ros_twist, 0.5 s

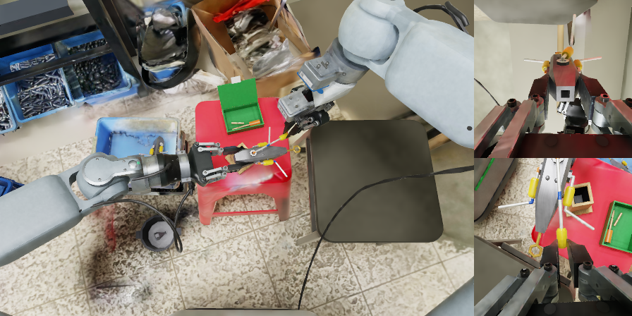R 441 -99 574, -19 32 -93, 85 52 1, 10. L 390 -9 567, 21 -95 -21, 98 22 0, 29. Camera 154 3 1285, 31 1 -95, 0 -100 -1

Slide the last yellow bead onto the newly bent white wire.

right_twist: {linear: {x: -0.029, y: 0.028, z: 0.007}, angular: {x: 0.06, y: -0.04, z: -0.20}}
right_gripper: {position: 0.000}
left_twist: {linear: {x: 0.000, y: 0.000, z: 0.000}, angular: {x: 0.00, y: 0.00, z: 0.00}}
left_gripper: {position: 0.000}
